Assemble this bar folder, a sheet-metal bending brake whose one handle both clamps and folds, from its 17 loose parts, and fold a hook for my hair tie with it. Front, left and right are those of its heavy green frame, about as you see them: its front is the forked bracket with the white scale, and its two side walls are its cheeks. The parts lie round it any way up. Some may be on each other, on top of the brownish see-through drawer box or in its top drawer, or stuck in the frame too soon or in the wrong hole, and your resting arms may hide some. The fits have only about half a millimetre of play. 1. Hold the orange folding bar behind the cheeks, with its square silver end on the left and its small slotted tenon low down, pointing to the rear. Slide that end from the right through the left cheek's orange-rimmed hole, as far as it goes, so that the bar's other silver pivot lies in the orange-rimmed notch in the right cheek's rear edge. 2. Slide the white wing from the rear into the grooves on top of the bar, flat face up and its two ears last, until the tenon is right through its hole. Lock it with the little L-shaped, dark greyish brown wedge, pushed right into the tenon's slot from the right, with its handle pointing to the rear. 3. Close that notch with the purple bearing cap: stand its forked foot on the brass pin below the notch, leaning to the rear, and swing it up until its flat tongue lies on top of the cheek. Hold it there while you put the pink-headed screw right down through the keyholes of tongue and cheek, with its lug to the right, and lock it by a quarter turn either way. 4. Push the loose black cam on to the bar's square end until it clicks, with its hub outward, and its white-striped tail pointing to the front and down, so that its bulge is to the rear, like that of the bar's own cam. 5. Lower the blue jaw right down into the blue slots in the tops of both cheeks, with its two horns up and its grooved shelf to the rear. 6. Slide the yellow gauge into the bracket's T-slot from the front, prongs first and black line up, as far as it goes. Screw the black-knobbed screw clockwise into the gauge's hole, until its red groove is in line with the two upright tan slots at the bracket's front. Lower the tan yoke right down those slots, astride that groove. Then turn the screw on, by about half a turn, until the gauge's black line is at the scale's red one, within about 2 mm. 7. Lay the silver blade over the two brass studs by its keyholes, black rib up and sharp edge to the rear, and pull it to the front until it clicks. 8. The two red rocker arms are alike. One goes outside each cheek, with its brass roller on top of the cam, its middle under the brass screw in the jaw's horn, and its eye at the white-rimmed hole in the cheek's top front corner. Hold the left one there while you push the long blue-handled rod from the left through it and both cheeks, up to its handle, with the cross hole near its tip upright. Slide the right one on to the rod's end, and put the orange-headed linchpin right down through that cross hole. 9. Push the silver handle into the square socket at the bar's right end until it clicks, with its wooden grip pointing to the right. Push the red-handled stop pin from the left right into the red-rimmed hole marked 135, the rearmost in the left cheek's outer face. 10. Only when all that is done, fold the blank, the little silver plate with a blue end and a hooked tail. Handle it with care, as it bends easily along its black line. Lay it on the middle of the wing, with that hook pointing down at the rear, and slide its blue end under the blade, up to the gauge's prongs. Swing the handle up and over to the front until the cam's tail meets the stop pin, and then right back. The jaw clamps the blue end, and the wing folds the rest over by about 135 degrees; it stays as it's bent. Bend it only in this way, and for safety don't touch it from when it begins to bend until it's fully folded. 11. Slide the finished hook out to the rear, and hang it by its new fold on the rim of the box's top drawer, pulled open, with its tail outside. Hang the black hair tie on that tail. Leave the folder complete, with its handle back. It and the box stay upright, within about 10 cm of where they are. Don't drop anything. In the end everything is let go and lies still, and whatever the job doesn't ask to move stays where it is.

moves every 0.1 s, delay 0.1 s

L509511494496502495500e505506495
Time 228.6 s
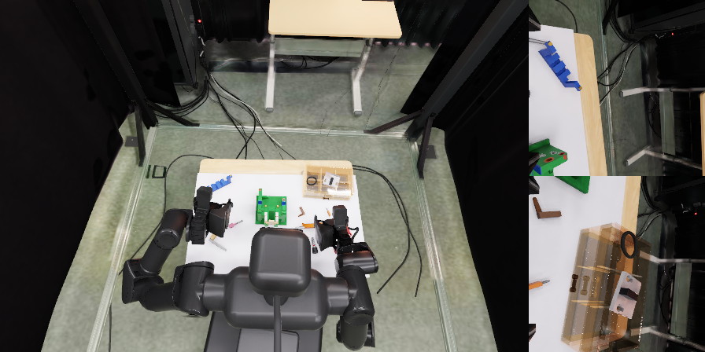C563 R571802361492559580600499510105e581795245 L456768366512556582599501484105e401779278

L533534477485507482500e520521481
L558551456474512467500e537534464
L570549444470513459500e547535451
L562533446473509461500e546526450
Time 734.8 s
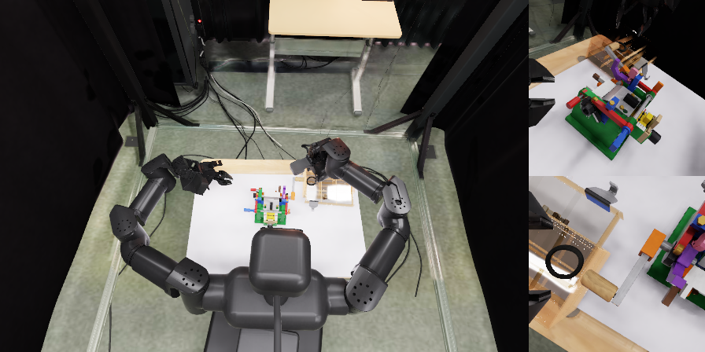C563 R558794401500600500454500589057e607727332 L468783389581559502452567443015e394741316

R500520500
R500521498
R500518498
R500515500
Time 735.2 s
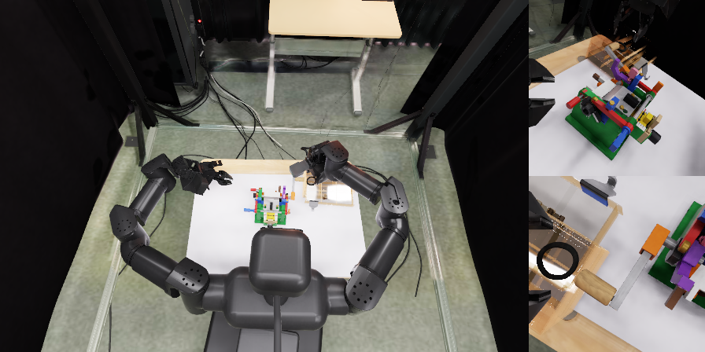C563 R558800401500600500455500589057e606729332 L468783389581559502452567443015e394741316

R501514499
R500511499
R500509499
R500509499
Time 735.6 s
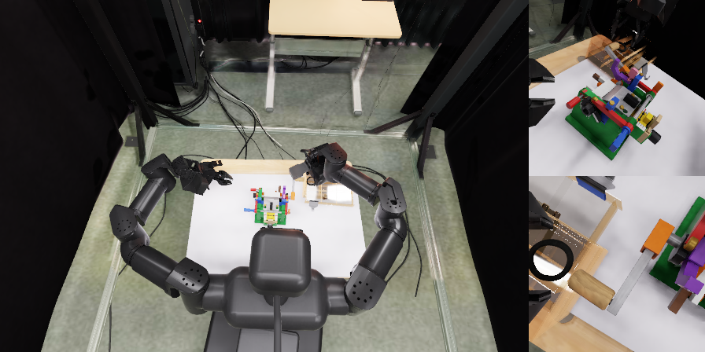C563 R558804401500600500455500589057e606731333 L468783389581559502452567443015e394741316

R500509499
R500508499
R500507499
R500506499
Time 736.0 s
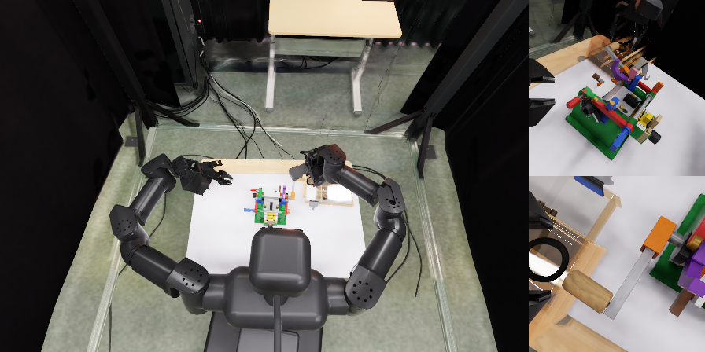C563 R558807401500600500455500589057e605732333 L468783389581559502452567443015e394741316

R500505499
R500503499
R500502499500500501495
R500502500500500501495
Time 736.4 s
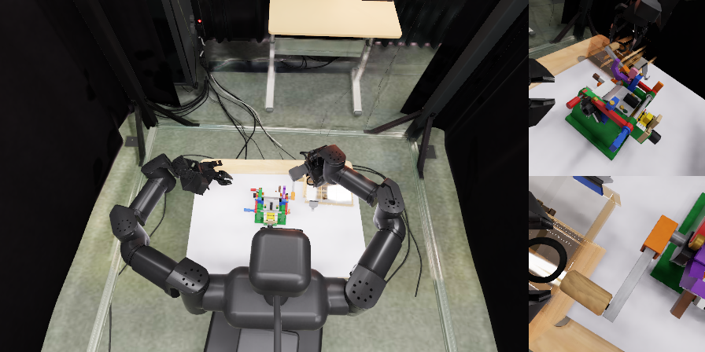C563 R558807401500600500455500589056e605732333 L468783389581559502452567443015e394741316

R500502499500501500495
R501501500500501500495
R500501499500500500495
R500501499500500501495
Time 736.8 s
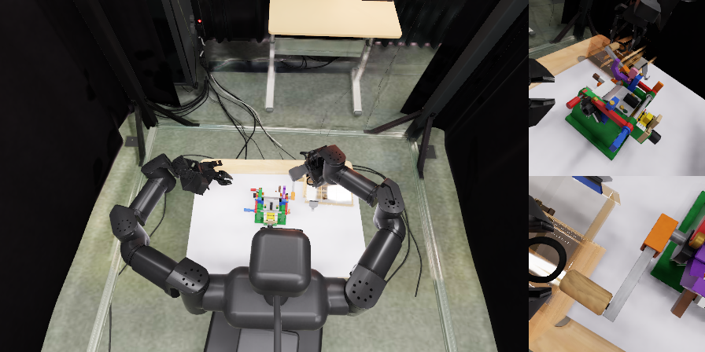C563 R558808401500600500455500589050e605732333 L468783389581559502452567443015e394741316

R500501499500500501495
R501501499499500500495
R500501499499500500495
R500501500500500500495
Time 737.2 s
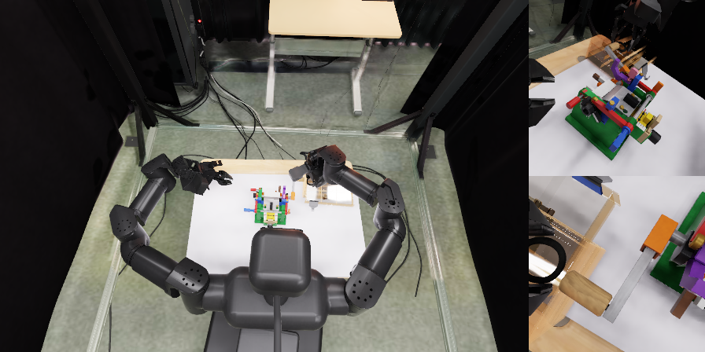C563 R558808401500600500455500589045e605733333 L468783389581559502452567443015e394741316

R500501500500500500495
R500501500500500500495
R500501500500500500508
hold
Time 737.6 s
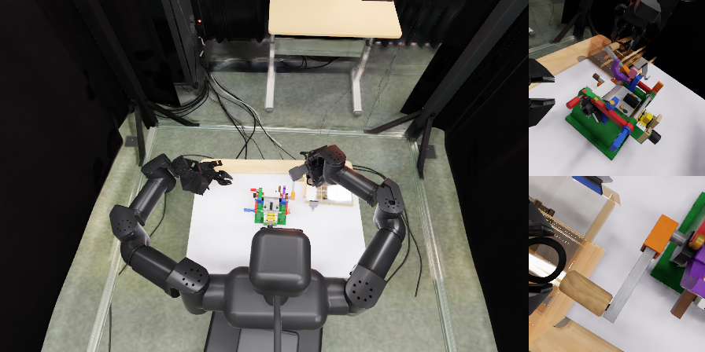C563 R558808401500600500455500589044e605732333 L468783389581559502452567443015e394741316

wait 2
R500496500
R500492500
R500483498501499500500
R500475496502498500500
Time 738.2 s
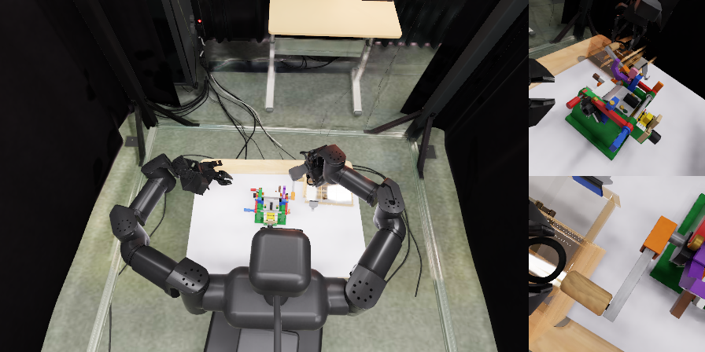C563 R558806401500600500455501589044e606732332 L468783389581559502452567443015e394741316

R501471488505494498500
R501472481507491496500
R500480472507490495500
R500486469507490495500
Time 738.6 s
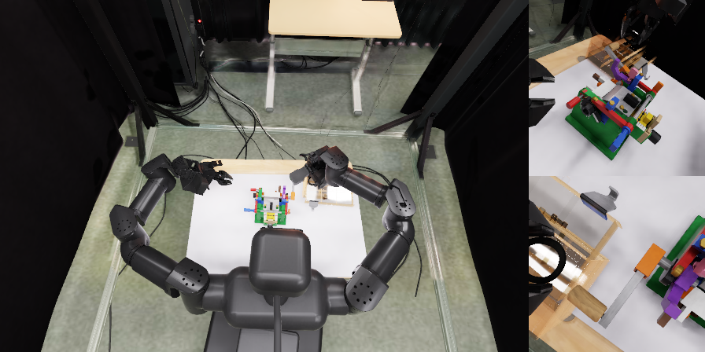C563 R558797395504600507447496585044e612727329 L468783389581559502452567443015e394741316

R500494467507489495500
R501499468508489495500
R501505469507489496500
R500508470506489496500
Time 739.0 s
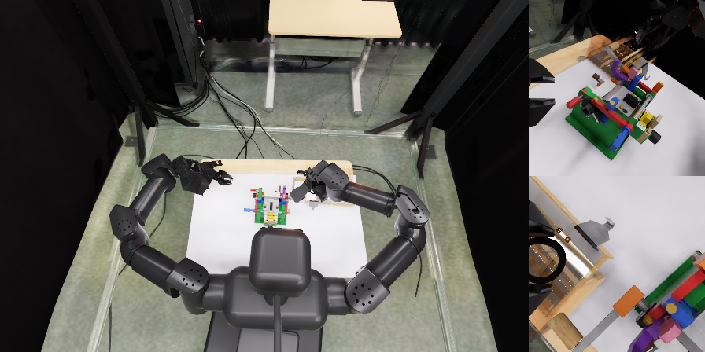C563 R558795384510598519435492575044e619725323 L468783389581559502452567443015e394741316

R501511474507490495500
R500512475507490495500
R501514477506490495500
R501515479506490495500
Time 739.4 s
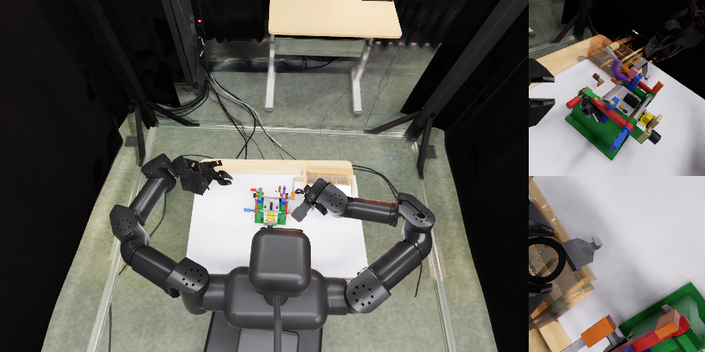C563 R558799374513593533422489562044e624726318 L468783389581559502452567443015e394741316

R501516482506490495500
R501517483506490495500
R502517486506490495500
R502517487505490495500
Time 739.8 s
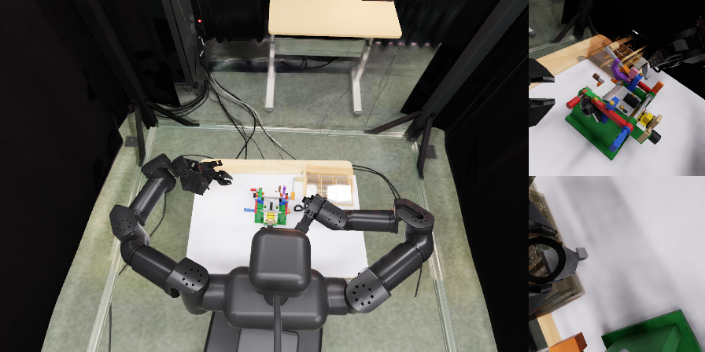C563 R558805369514588545413489548044e625728316 L468783389581559502452567443015e394741316

R502515490505490495500
R502514491506491495500
R502510493503495497500
R501509494502495497500
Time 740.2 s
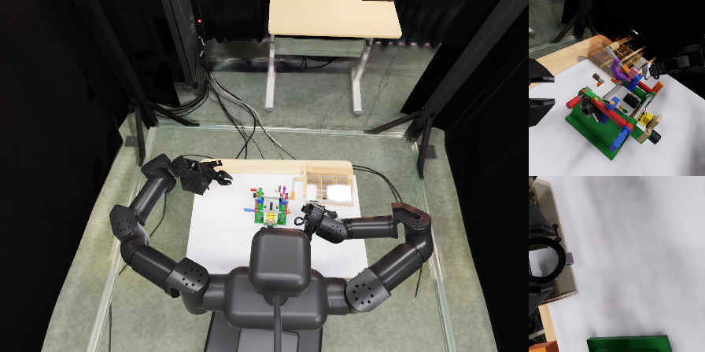C563 R559810366514583553407491537044e626730315 L468783389581559502452567443015e394741316

R500506498505493497500
R501508496504493497500
R501508495504493496500
R502507497505492496500
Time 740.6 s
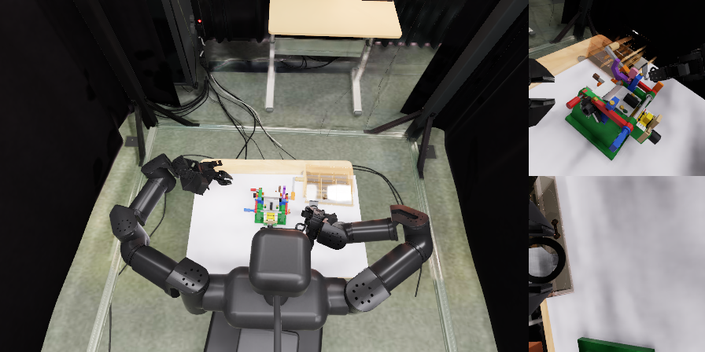C563 R558812366511578561404493526044e626731315 L468783389581559502452567443015e394741316

R502506497503495497500
R503505498503494496500
R502504499506492495500
R502504499506492496500
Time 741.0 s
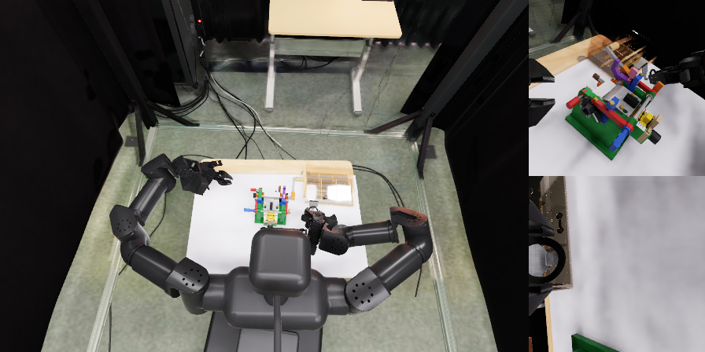C563 R558813366508573568401497515044e626732314 L468783389581559502452567443015e394741316

R503504498505493496500
R503502499502496497500
R503502499
R502499501
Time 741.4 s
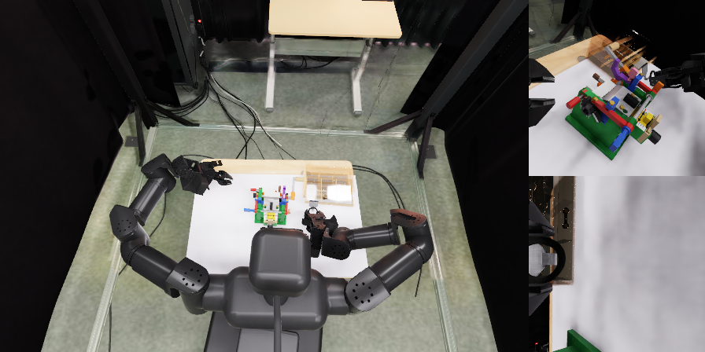C563 R558814365506570571400500508044e627733313 L468783389581559502452567443015e394741316

R502499501
R502499501
hold
hold
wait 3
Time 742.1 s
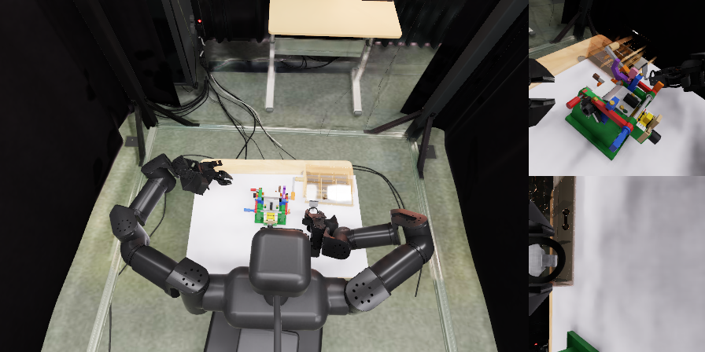C563 R559814366506570571400500509044e627733313 L468783389581559502452567443015e394741316

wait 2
R500501502
R500503503
R500505504
R499506504
R499506504
R499506504
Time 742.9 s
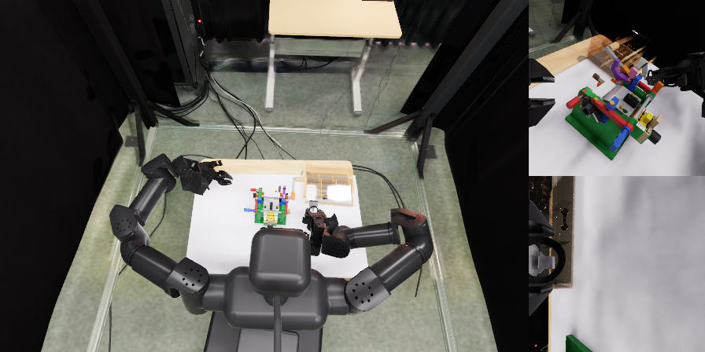C563 R559816368507570571400500509044e627733314 L468783389581559502452567443015e394741316

R499506502
R499506501
R498505499
R498505498
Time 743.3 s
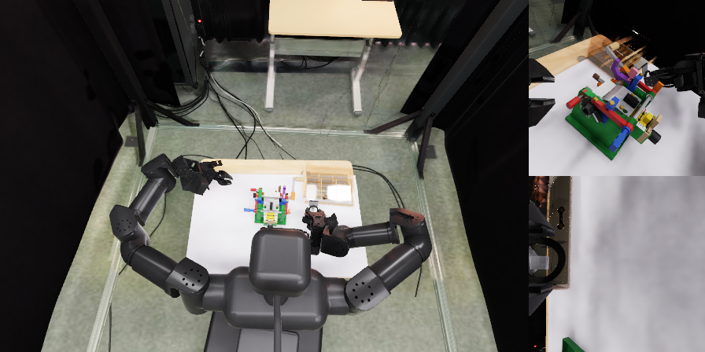C563 R559818369507570571400500509044e626734314 L468783389581559502452567443015e394741316

R498505497
R499505496
R499505496
R499506496
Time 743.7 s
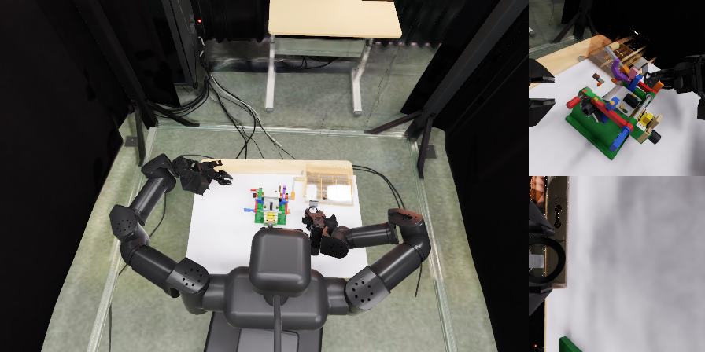C563 R559819368506569572400500509044e626735314 L468783389581559502452567443015e394741316

R499506496
R499506496
R499504497
R499503498
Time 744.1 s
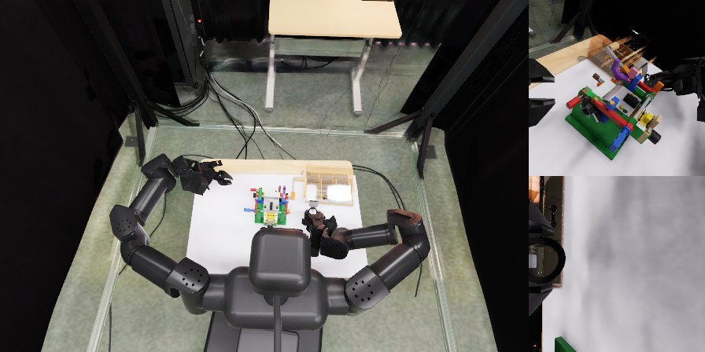C563 R559820367506570572400500509044e625736315 L468783389581559502452567443015e394741316

R499502498
R499502498
R499502498
R499501499
R499501499
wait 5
R500501499500500500514
R500501499500500500514
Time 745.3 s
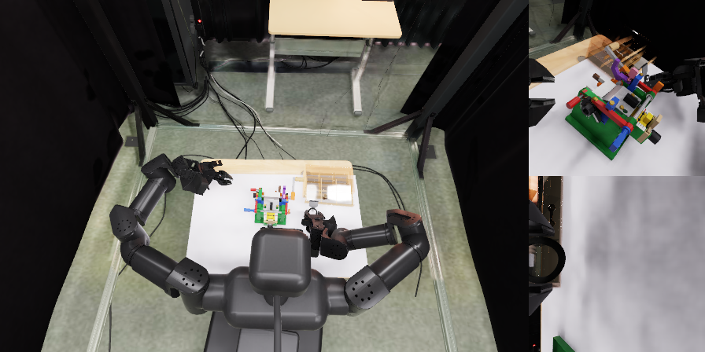C563 R559821367506570571400500508045e625736315 L468783389581559502452567443015e394741316

R500500500501500500511
hold
hold
hold
